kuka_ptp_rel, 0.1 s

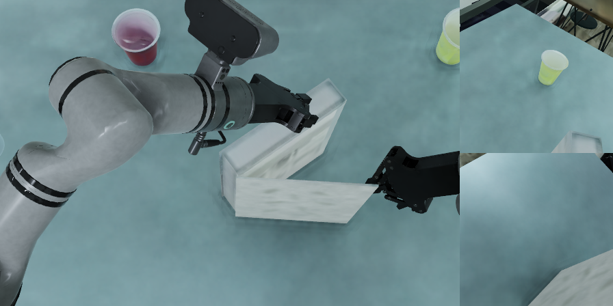R joints 10 82 -82 -109 -90 -89 75, 285 -172 172, 19 62 -76, 72 44 53, 0. L joints -64 -102 99 82 112 76 -185, 391 -96 230, 18 -67 -72, -82 -51 27, 0. Camera 119 43 951, 30 -5 -95, -18 -98 0

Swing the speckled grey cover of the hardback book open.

R: PTP_REL {A1 0.00, A2 -0.07, A3 0.00, A4 -0.01, A5 0.02, A6 -0.03, A7 0.00}
L: PTP_REL {A1 -0.06, A2 0.03, A3 -0.04, A4 -0.07, A5 -0.05, A6 0.02, A7 0.06}
